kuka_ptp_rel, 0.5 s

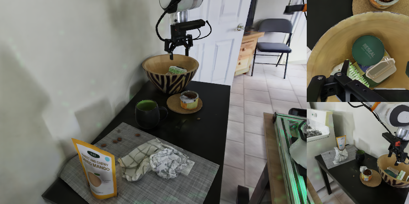R joints -8 27 -25 -97 12 116 2, 558 -311 202, -9 5 -99, 63 78 -2, 89. Camera 296 565 531, 36 -75 -55, -91 -41 -4

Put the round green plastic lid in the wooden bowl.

END
